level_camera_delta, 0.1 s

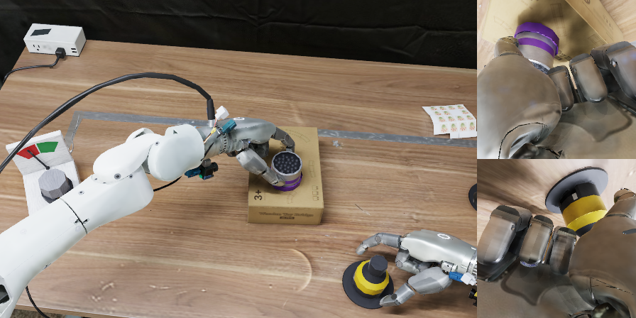R 248 812 349, -60 78 -17, 28 1 -96, 85, tips -54 -119 233, -51 -220 233, -13 -144 130, 6 -146 130, 25 -150 123. L 83 750 545, 48 87 -14, 28 1 96, 56, tips -42 132 238, -42 198 237, -12 143 138, 9 144 134, 28 149 125. Camera 849, 0 80 60, 100 0 0

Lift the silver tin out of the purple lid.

R527468520502501496503t500500500i500500500 L494462494501504499457t500500500i500500500r500500500
